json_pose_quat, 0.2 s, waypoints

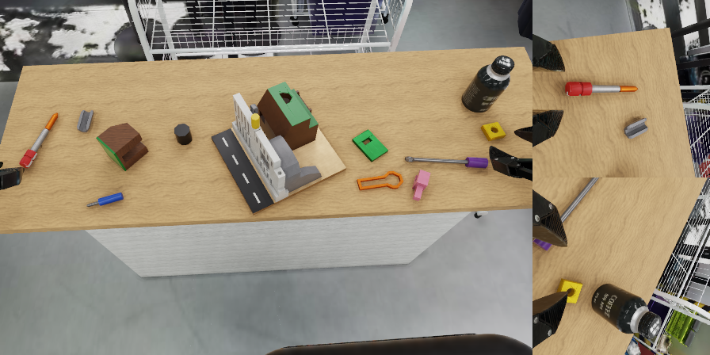R 522 -426 168, 75 19 -64, 42 -88 23, 56. L 527 528 146, 64 -20 -74, -29 -96 0, 40. Camera 136 55 827, 45 -2 -89, -5 -100 0
{"right": {"position": [0.522, -0.426, 0.168], "rotation": [0.011, 0.870, 0.248, 0.427], "gripper": 0.056}, "left": {"position": [0.527, 0.528, 0.146], "rotation": [0.054, 0.923, -0.137, 0.356], "gripper": 0.040}}

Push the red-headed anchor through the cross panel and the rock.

{"right": {"position": [0.536, -0.459, 0.152], "rotation": [-0.023, 0.910, 0.126, 0.393]}, "left": {"position": [0.526, 0.528, 0.146], "rotation": [0.055, 0.923, -0.137, 0.354]}}
